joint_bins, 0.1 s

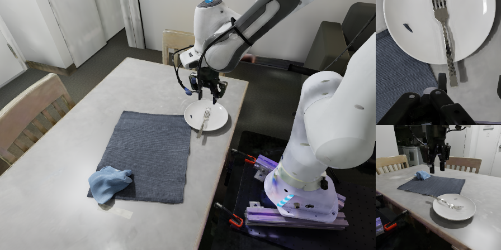R joints 8 -17 -40 -157 -23 141 -95, 332 -201 182, -3 -5 -100, -99 16 2, 56. Camera 172 454 741, 24 -65 -72, -94 -34 0

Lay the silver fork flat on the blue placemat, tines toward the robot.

129 131 126 129 131 130 122 161
